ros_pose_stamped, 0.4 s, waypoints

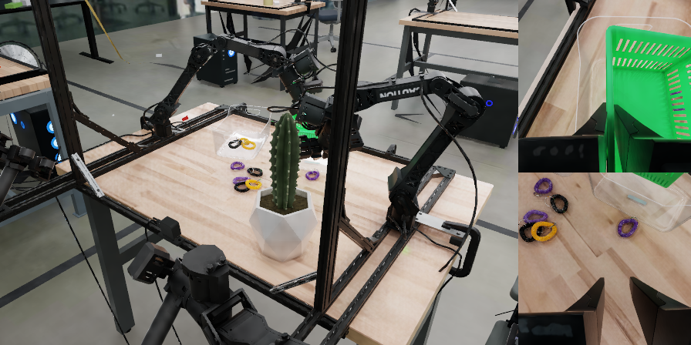R -22 -220 155, 35 45 -82, 80 -60 1, 24. L 235 -48 141, 19 -53 -83, -93 -36 2, 4. Camera -941 -711 695, 69 53 -50, 61 -80 0
right_pose: {position: {x: -0.0218, y: -0.2200, z: 0.1549}, orientation: {x: -0.852, y: -0.430, z: -0.270, w: 0.129}}
right_gripper: {position: 0.0236}
left_pose: {position: {x: 0.2349, y: -0.0484, z: 0.1411}, orientation: {x: 0.790, y: -0.539, z: 0.236, w: 0.172}}
left_gripper: {position: 0.0041}

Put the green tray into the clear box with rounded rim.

right_pose: {position: {x: -0.0217, y: -0.2201, z: 0.1550}, orientation: {x: -0.852, y: -0.430, z: -0.270, w: 0.129}}
right_gripper: {position: 0.0239}
left_pose: {position: {x: 0.2353, y: -0.0485, z: 0.0946}, orientation: {x: 0.791, y: -0.537, z: 0.236, w: 0.173}}
left_gripper: {position: 0.0000}
